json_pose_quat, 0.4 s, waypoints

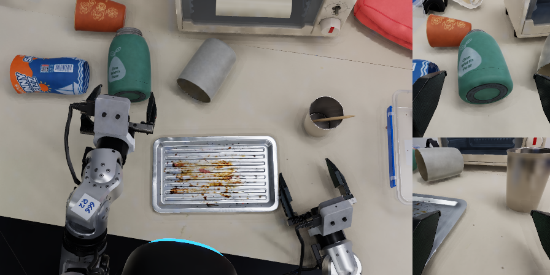R 278 -166 36, 89 46 -1, 46 -89 -4, 82. L 349 154 104, 94 4 -35, 2 -100 -5, 82. Camera 86 -23 940, 24 4 -97, 16 -99 0
{"right": {"position": [0.278, -0.166, 0.036], "rotation": [0.181, -0.694, -0.156, -0.679], "gripper": 0.082}, "left": {"position": [0.349, 0.154, 0.104], "rotation": [0.029, -0.820, 0.007, -0.571], "gripper": 0.082}}

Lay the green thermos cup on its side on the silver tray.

{"left": {"position": [0.362, 0.151, 0.092], "rotation": [0.067, -0.837, 0.000, -0.543]}}
